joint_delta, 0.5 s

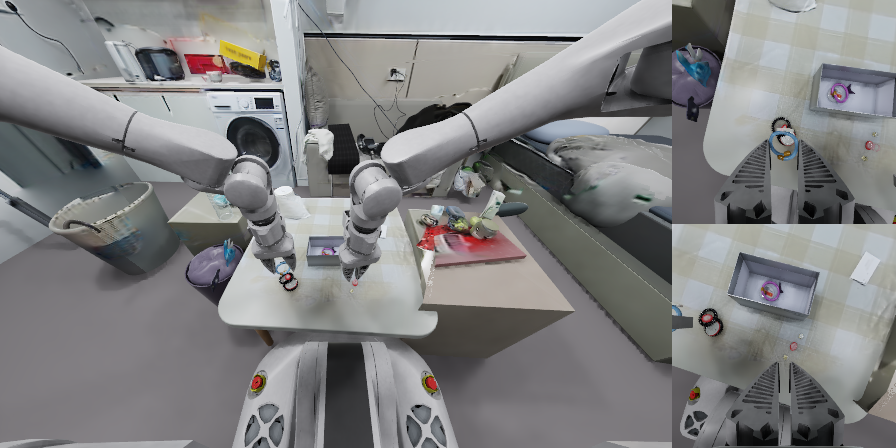R joints 68 -28 -129 -124 171 -13 -53, 375 -28 103, 12 4 -99, 27 -96 0, 18. L joints -82 48 150 -130 -170 8 51, 403 191 104, 14 2 -99, 16 -99 0, 50. Base. Camera 45 24 603, 75 0 -66, 0 -100 0

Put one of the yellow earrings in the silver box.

R523503478468509530514502 L500500500500500500500496 B500500500
